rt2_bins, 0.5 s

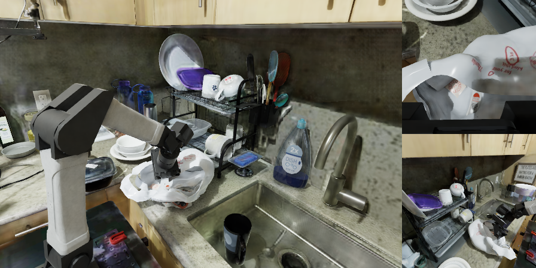R 353 156 78, 26 63 -74, 92 -39 -1, 32. Camera -9 -403 553, 63 66 -41, 73 -68 3

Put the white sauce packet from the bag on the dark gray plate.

0 133 130 121 123 123 117 148
